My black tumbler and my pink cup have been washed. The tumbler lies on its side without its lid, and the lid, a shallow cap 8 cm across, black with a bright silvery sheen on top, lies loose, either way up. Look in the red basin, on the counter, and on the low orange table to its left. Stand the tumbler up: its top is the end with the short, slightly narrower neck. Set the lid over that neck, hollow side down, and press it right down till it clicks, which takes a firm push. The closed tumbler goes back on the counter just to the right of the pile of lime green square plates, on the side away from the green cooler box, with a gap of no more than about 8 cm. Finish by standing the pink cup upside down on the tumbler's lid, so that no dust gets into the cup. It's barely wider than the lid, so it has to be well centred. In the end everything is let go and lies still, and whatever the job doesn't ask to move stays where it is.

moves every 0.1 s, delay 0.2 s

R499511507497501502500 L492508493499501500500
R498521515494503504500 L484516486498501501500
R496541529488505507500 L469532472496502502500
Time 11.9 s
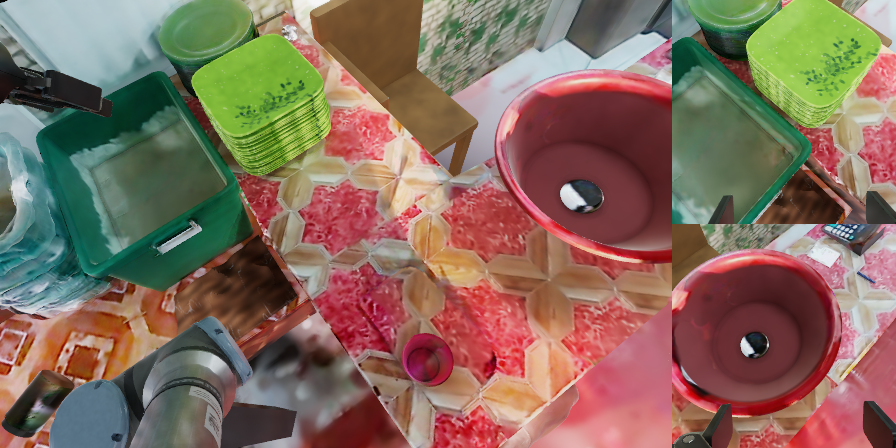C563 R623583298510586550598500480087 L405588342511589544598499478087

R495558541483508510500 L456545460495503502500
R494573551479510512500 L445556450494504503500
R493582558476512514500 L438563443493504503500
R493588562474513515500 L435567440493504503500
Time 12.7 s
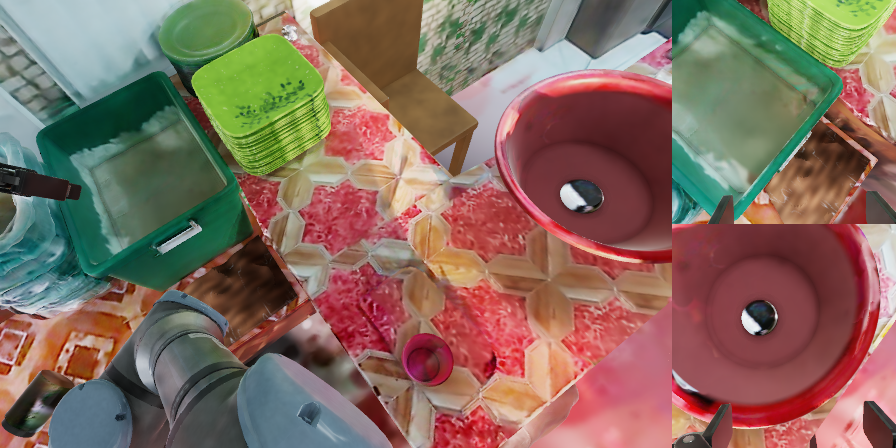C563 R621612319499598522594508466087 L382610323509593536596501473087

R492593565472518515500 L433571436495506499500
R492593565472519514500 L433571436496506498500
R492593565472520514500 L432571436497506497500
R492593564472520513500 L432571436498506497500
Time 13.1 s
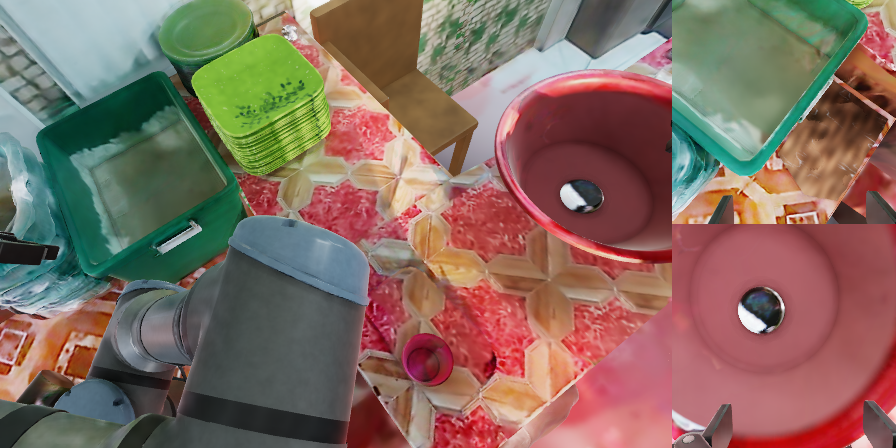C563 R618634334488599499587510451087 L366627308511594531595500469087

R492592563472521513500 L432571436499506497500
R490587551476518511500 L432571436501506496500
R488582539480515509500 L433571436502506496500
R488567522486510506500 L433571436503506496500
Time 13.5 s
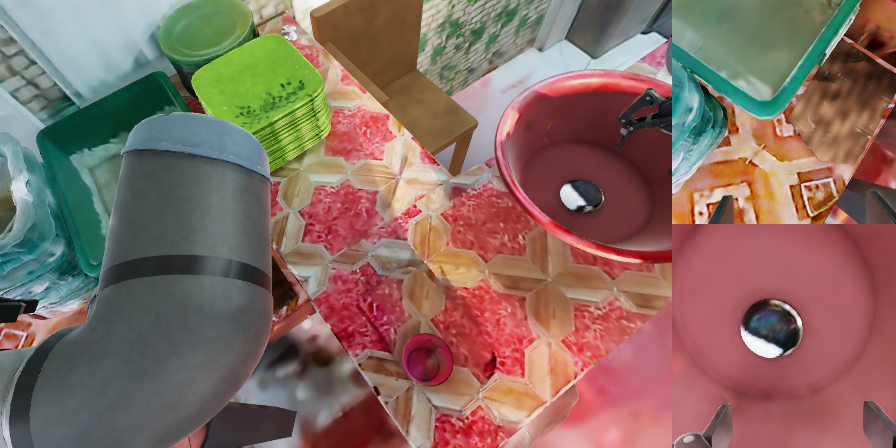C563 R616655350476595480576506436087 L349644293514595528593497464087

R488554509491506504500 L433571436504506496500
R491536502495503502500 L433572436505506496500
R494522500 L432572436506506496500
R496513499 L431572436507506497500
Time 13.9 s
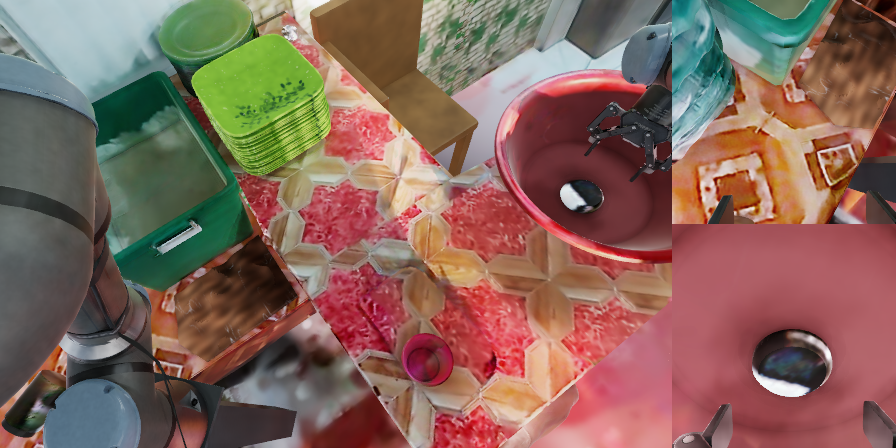C563 R613672356468590470569501428087 L333661277519594530591494459087

R497507499 L431572437508505497500
R499504499 L431572437509505498500
R499502500 L431572437510505498500
L431572438511505499500
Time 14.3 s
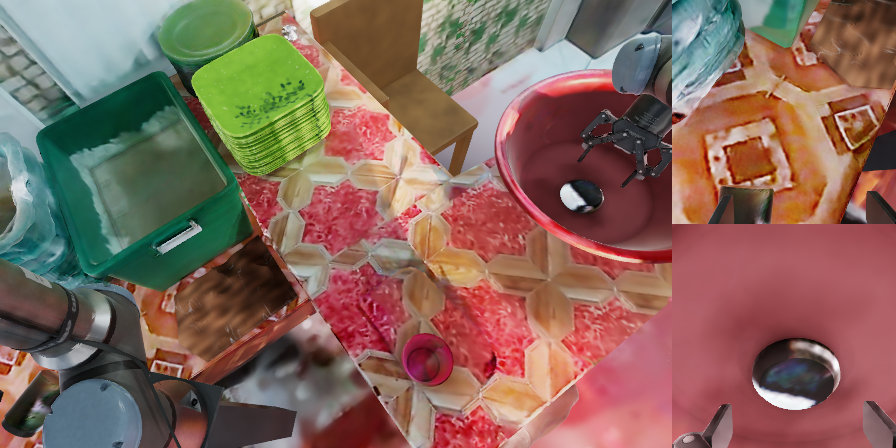C563 R612676356467589469569500427087 L316678262524591534589494454087

L432572438512504499500
L443571450511504499500
L454570462510503499500
L472560479507502500500
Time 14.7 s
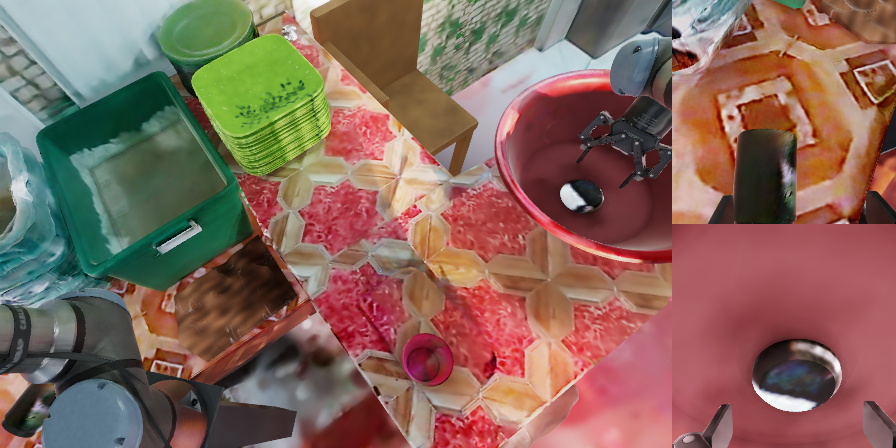C563 R612677356467589469569500427087 L300695248527587541587497450087

L486550494504501500500
L494534500
L498521502
L499512502
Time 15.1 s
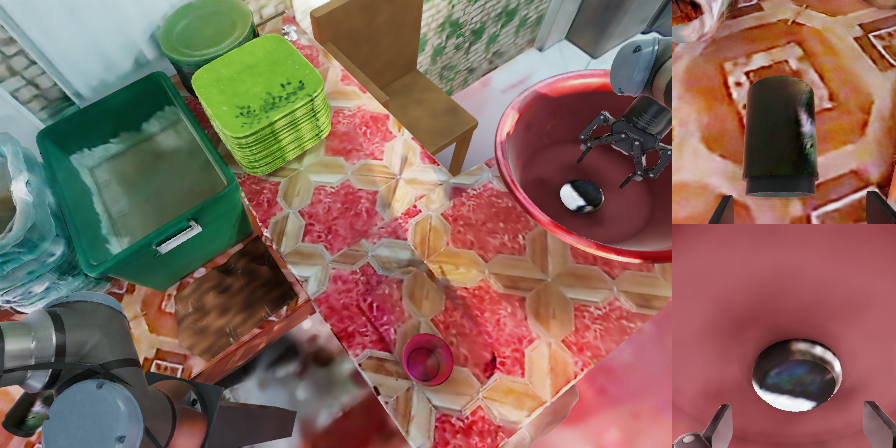C563 R612677356467589469569500427087 L292709241528584546586500449087

L500506502
L500503501
hold
hold
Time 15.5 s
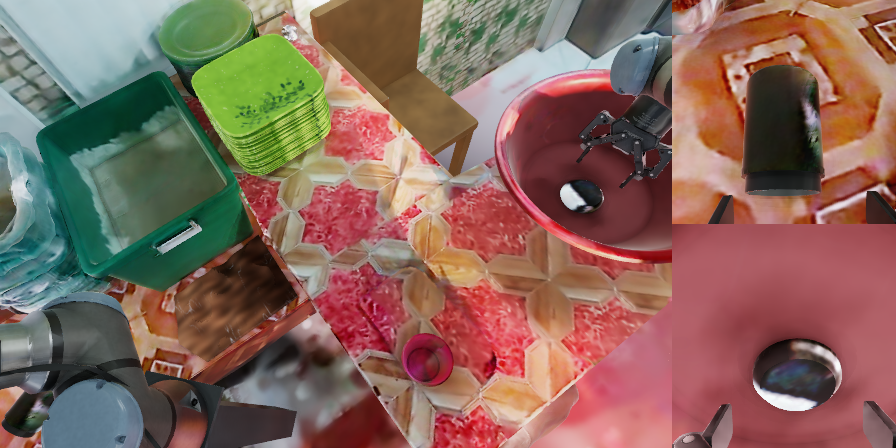C563 R612677356467589469569500427087 L291713241528584546586500449087

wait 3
R497510495 L502508508
R494520491 L503517515
R490530487 L506529524500501500500
R486536485 L507537530
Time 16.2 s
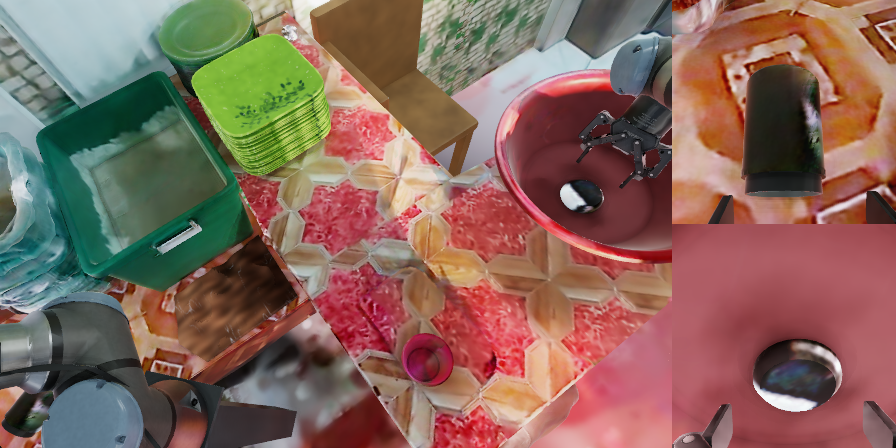C563 R612677356467589469569500427087 L291714242528584546586500449087

R486536485 L510541530
R486534487 L511542529
R490526490 L511538525
R493518493 L511534521
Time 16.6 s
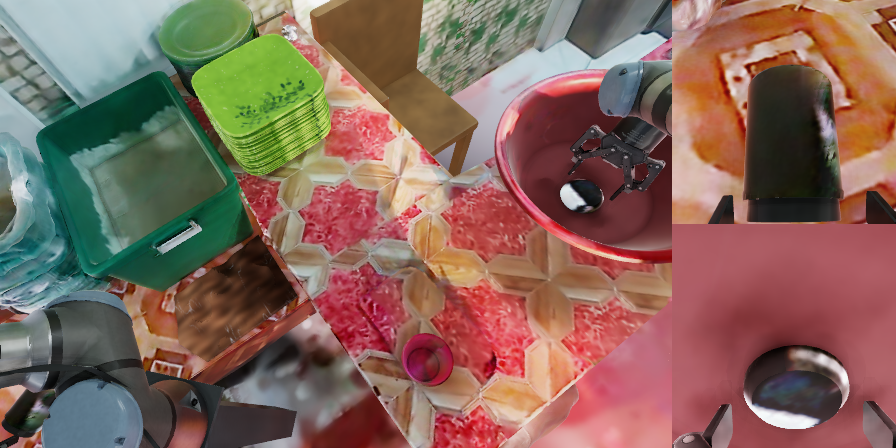C563 R610685353467589469569500427087 L293722248528584546585500448087

R496511496500500500460 L508525515
R497506497500500500460 L506516509
R498504498500500500460 L503509505
L502505502
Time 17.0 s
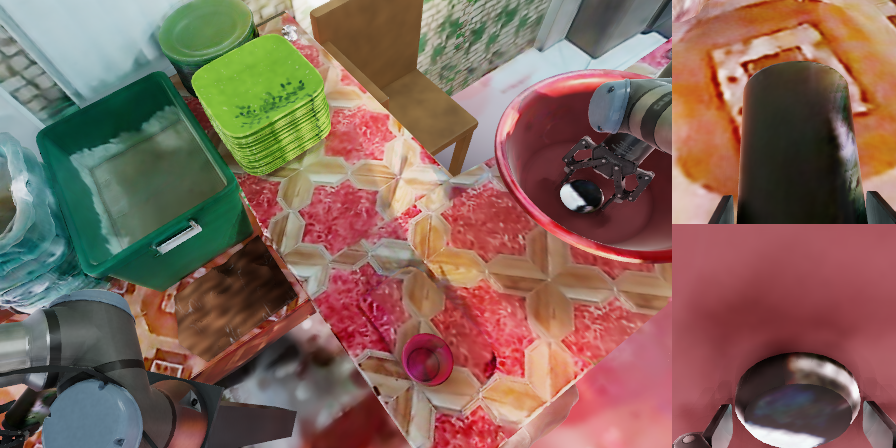C563 R608689351467589469569500427087 L295730254528584546585500448087

R500498499499500500460 L501502501
R501494499499500500460
R501494499499500500460
R502494500
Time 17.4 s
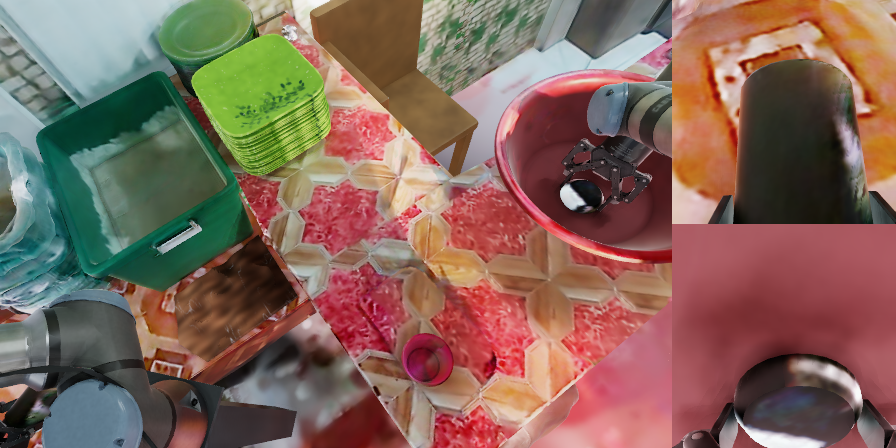C563 R608690351467589469569500427081 L296732254528584546585500448087

R502495501
R502495502
R502495502
R502495502 L500500500500500500460
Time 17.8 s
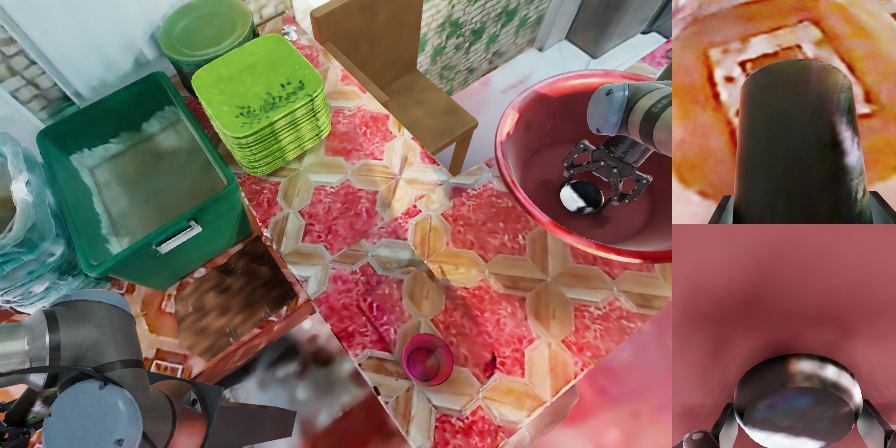C563 R607690350467589468569500427081 L296732254528584546585500448087

R502496502 L500500500500500500460
R502496501 L500500500500500500460
R502497501
L500500500500500500460
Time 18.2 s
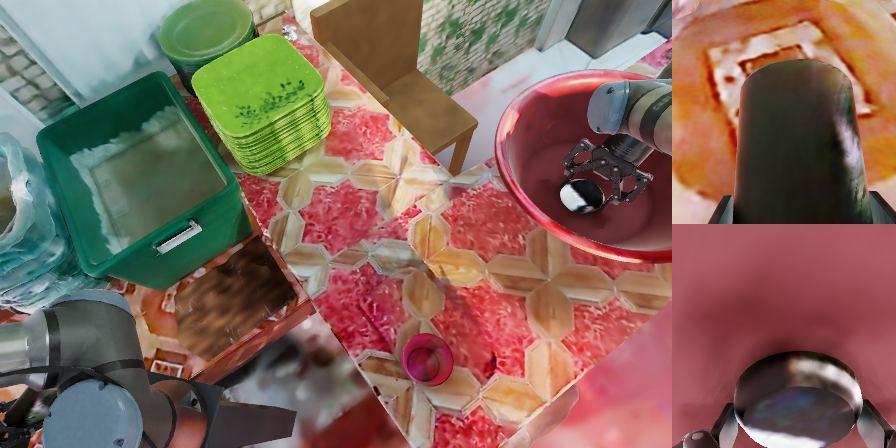C563 R608689351467589468569500427081 L296732254528584546585500448086

L500500500500500500460
L500500500500500500460
hold
hold
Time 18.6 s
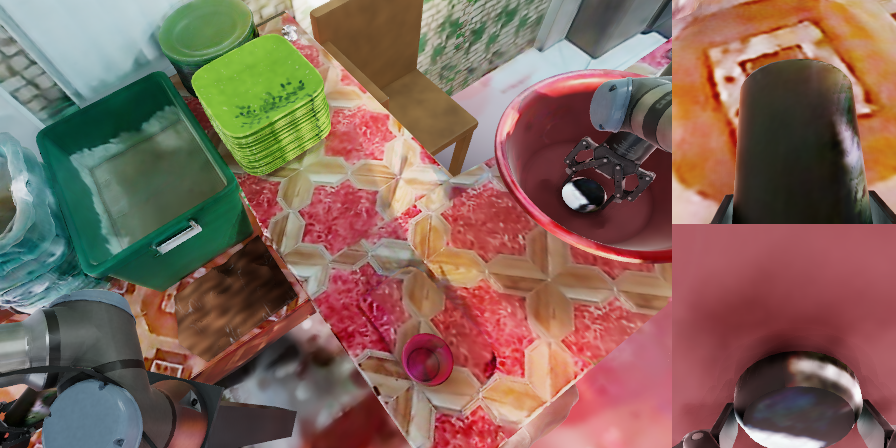C563 R608688351467589469569500427081 L296732254528584546585500448084

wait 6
L500486500
L500472500
L503451502
L506435503500501500490
L521423511499502499490
L536416518497504499490
L552414526496506498490
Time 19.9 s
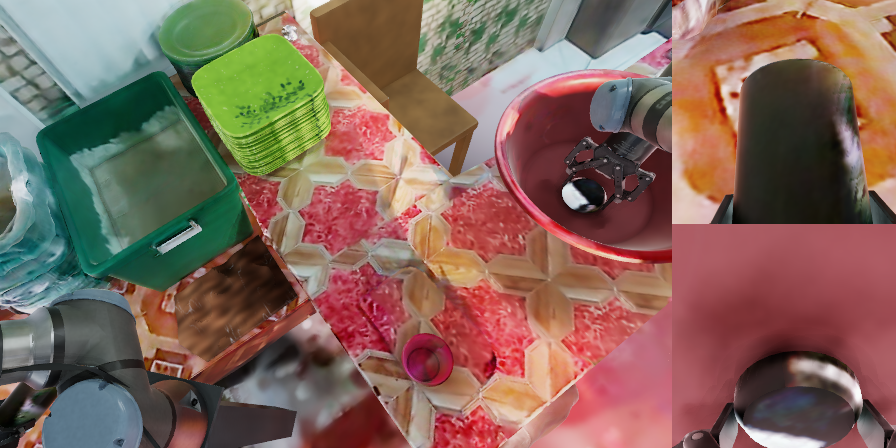C563 R608688351467589469569500427081 L297722255528584546585500448084

L563415531495507498490
L571418536494507497490
L576420539493507497490
L580425543492508497490
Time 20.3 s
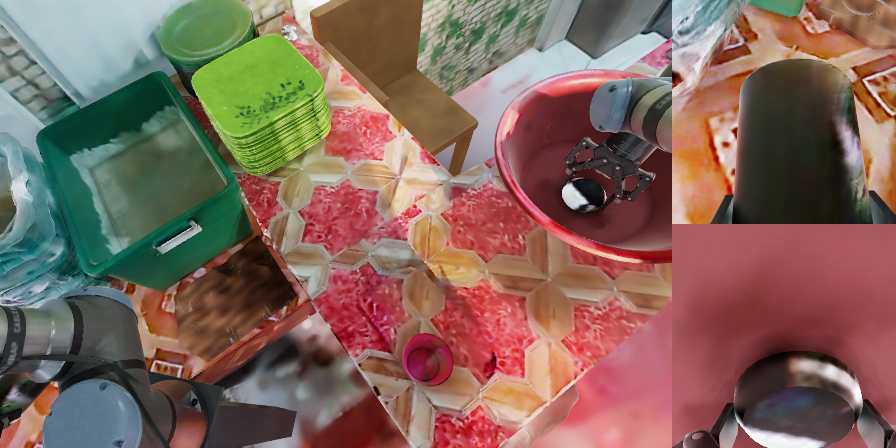C563 R608688351467589469569500427081 L307701260531585542583497444084

L583428545491508497490
L586434549490509498490
L588438551490509498490
L590445554489510498490
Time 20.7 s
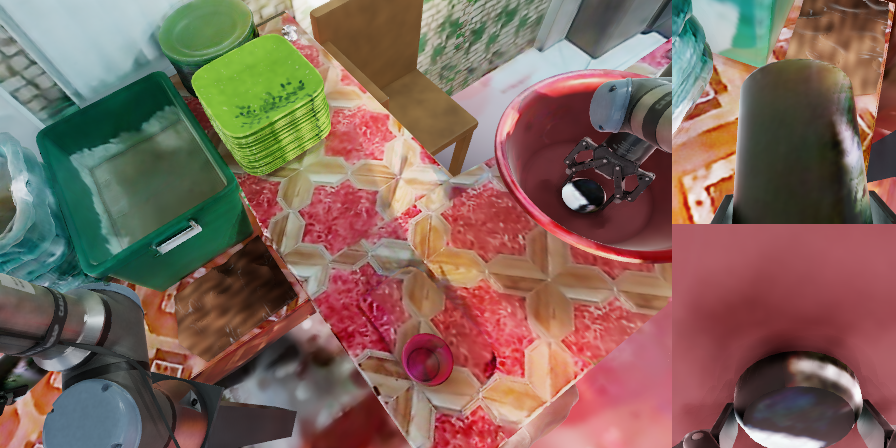C563 R608688351467589469569500427081 L325683271536586535579491439084

L592450556488511498490
L594456558487512498490
L595461559486513499490
L596467561484514500490
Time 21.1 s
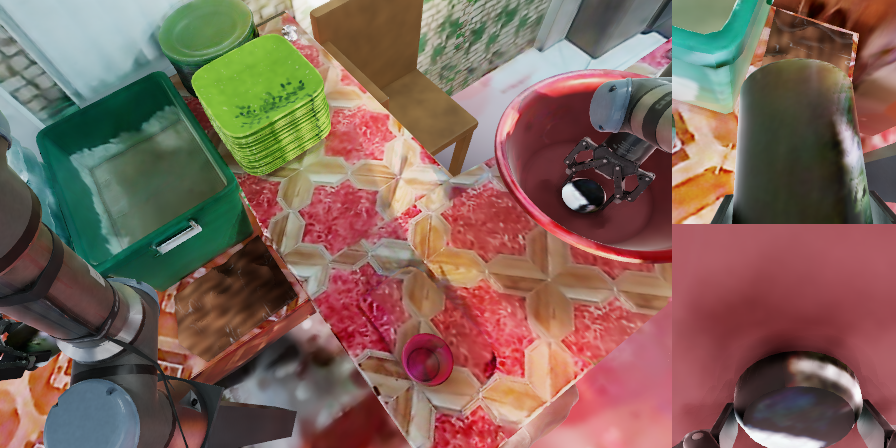C563 R608688351467589469569500427081 L346669284540588524574484434084

L596472562483515501490
L596476563482517503490
L596479564482518504490
L596481565482519506490
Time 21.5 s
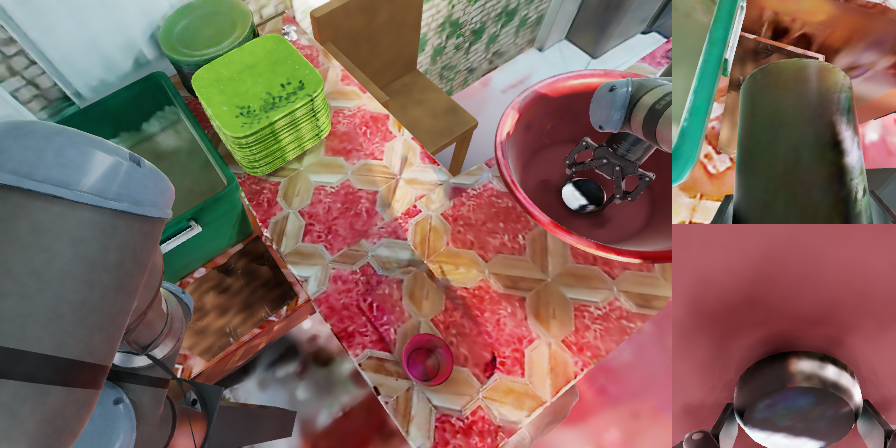C563 R608688351467589469569500427081 L369660299543590508566475429084

L596482566482521508490
L596482566482522511490
L596482567482524513490
L596482567482525515490
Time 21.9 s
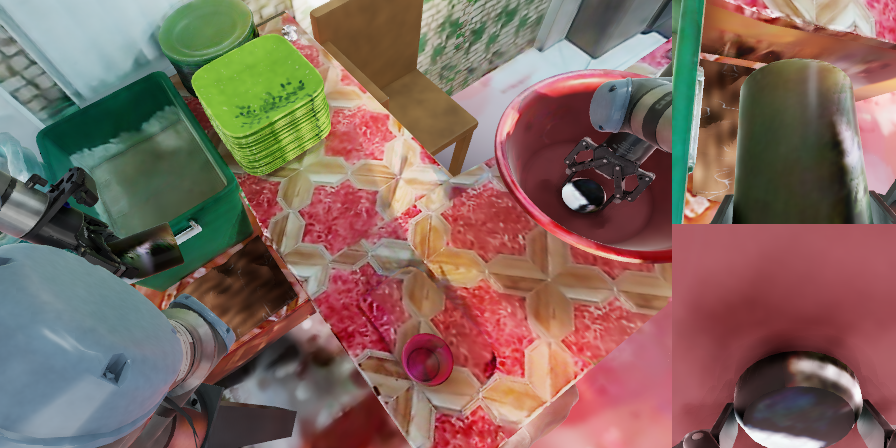C563 R608688351467589469569500427081 L391655315539591487555466424084

L596481567483526517490
L596479567485527520490
L596478567487529522490
L596476567489530524490
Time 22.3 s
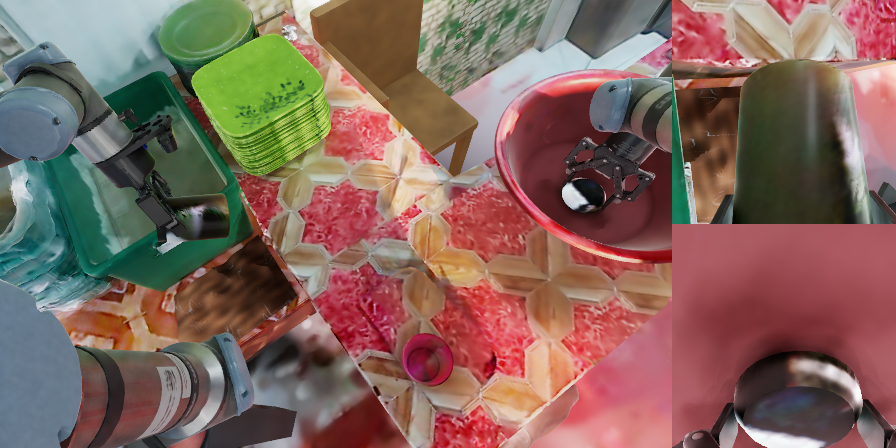C563 R608688351467589469569500427081 L414651331524591466543459420084

L595475567491531526490
L594474568494532527490
L593474569497532529490
L592474571501533530490
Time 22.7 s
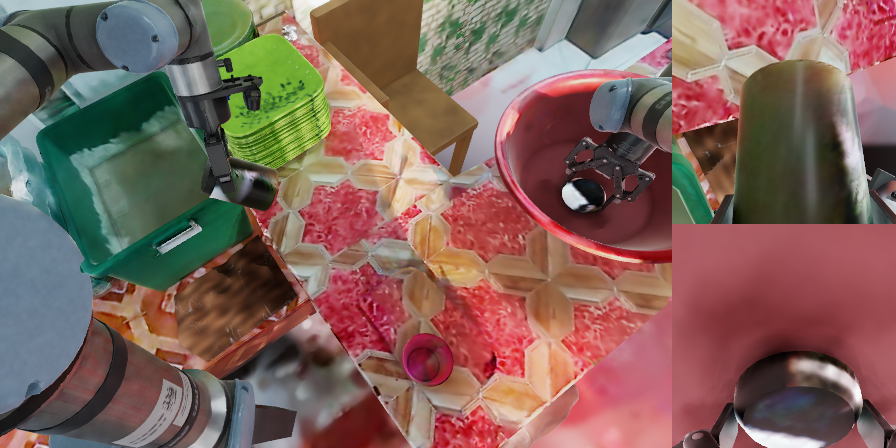C563 R608688351467589469569500427081 L436645348496589454531457415084

L591475573504534530490
L590477576508535530490
L588479579511536530490
L585483583515538529490
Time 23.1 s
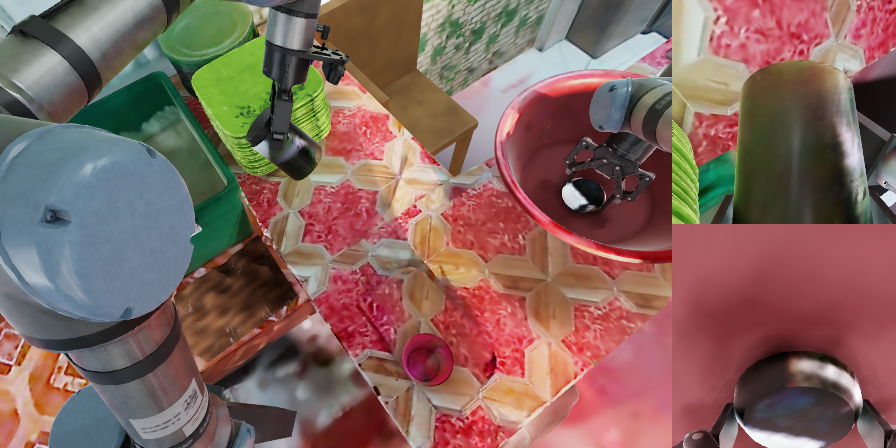C563 R608688351467589469569500427081 L457639365463583459516462409084

L582487587519539528490
L575497593523539526490
L568506598525539523490
L550523601525536519490
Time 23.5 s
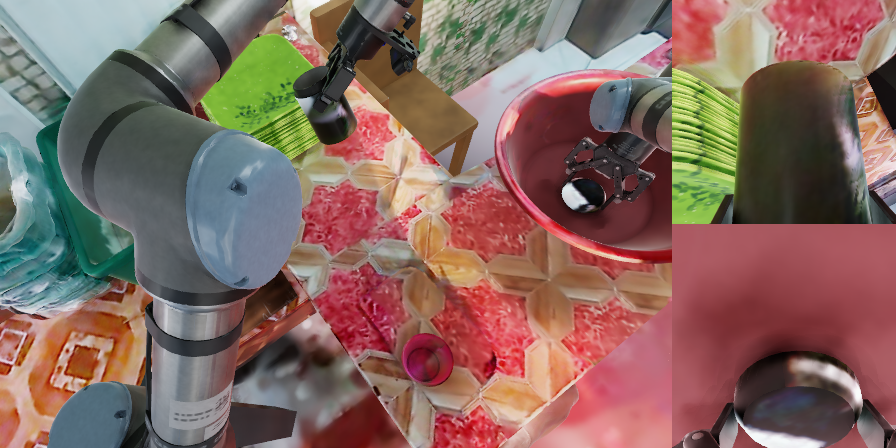C563 R608688351467589469569500427081 L477635385434574484495474404084

L535537602525533515490
L513552594520527511490
L495564586516521508490
L486570565511514505490
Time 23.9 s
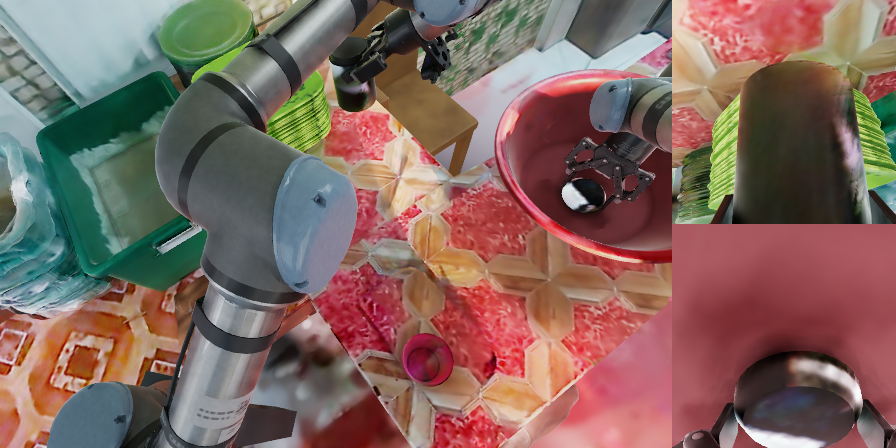C563 R608688351467589469569500427081 L490639409424561520468491406084

L482572548508509504490
L485564530505505502490
L490555517503502501490
L494538509
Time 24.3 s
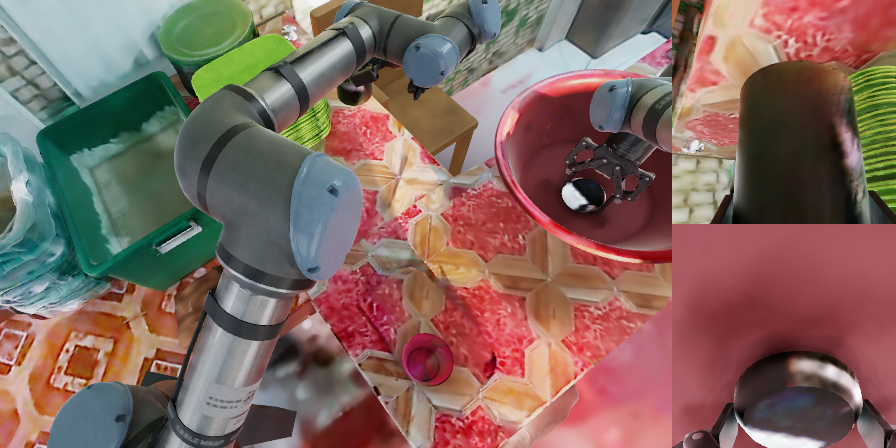C563 R608688351467589469569500427081 L489655427425554537455499411084

L496524505
L497513503
L498506502
L498503501
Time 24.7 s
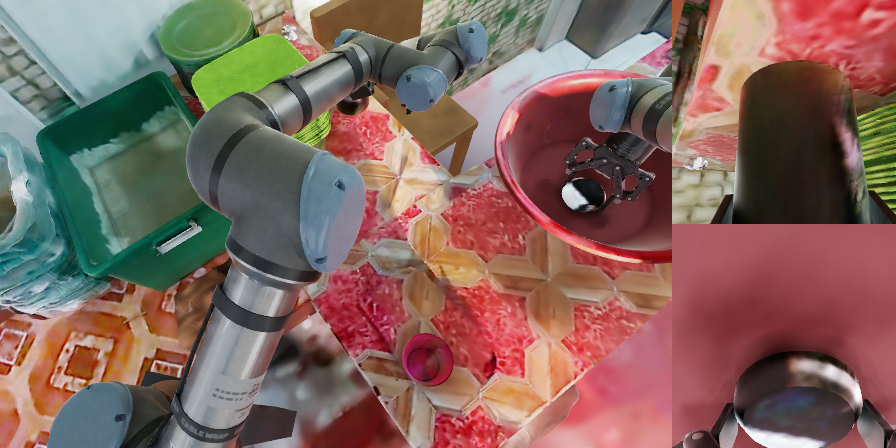C563 R608688351467589469569500427081 L487666430425553539454500411084

L498501501
hold
hold
hold
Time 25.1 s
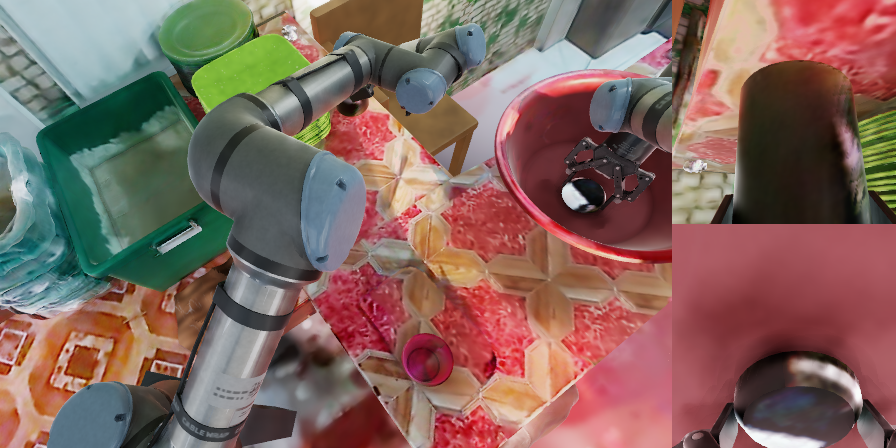C563 R608688351467589469569500427081 L487667430425553539454500411084

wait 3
L500504500
L500508500
L500511500
L500514500
L500511500
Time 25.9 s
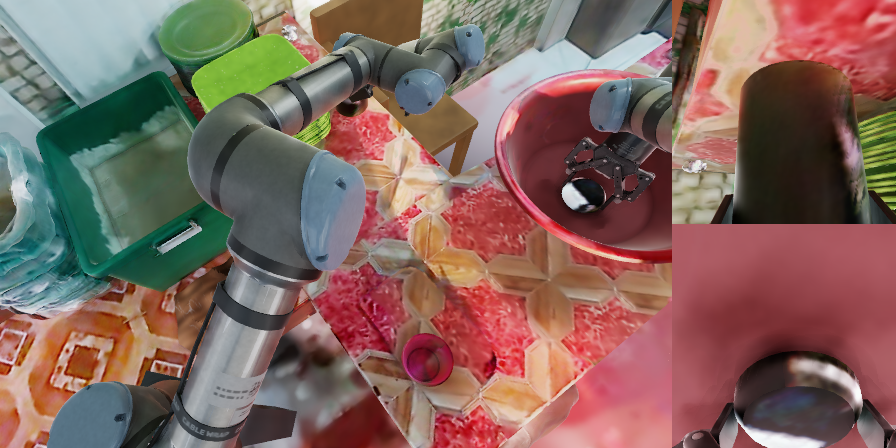C563 R608688351467589469569500427081 L486668430425553539454500411084

L500508500
L500505500500500501514
L500502500
hold
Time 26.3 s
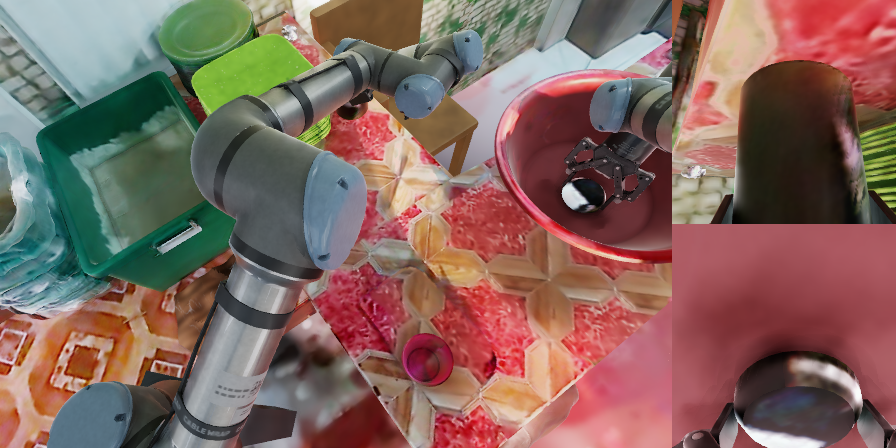C563 R608688351467589469569500427081 L486670430425553539454500411084

hold
hold
hold
hold
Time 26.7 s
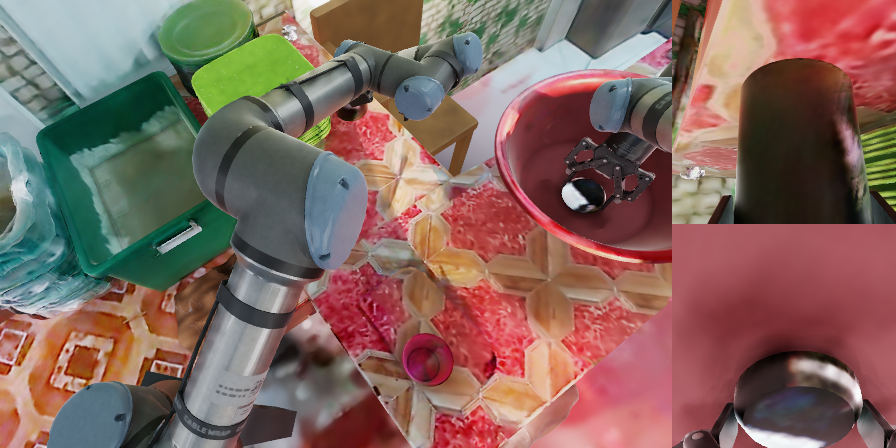C563 R608688351467589469569500427081 L486671430424552539454500411087

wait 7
R499486500 L505488497
R499472500 L511476494
R493451504501504499490 L518459490
R487434509502507497490 L525445487
R475419517502513495490 L525446471498502498500
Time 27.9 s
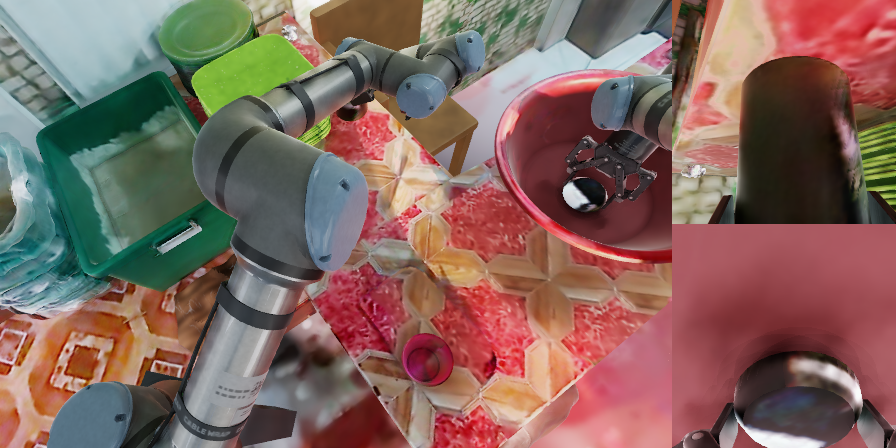C563 R608686351467589468569500427081 L487669429424552539454500411087

R465408523503517493490 L524451457495504495500
R457402528503521492490 L519465433491507492460
R452398532504524491490 L514479413488510489460
R446399535504526491490 L511489398485512486460
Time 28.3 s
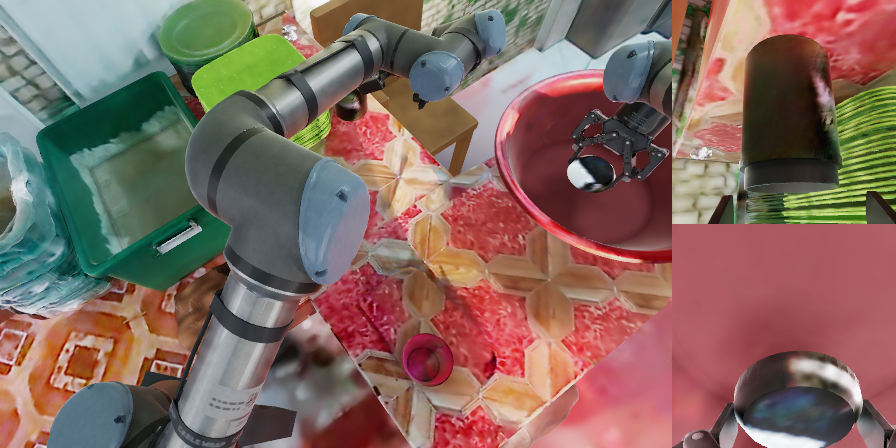C563 R603668354468591473562498421081 L493657424426554539453499412087

R441401538504527491490 L509495389484513485490
R432412544505528491490 L507499384483515484460
R424422549505529492490 L507500382483515484475
R414444555505530494490 L506501381483517483489
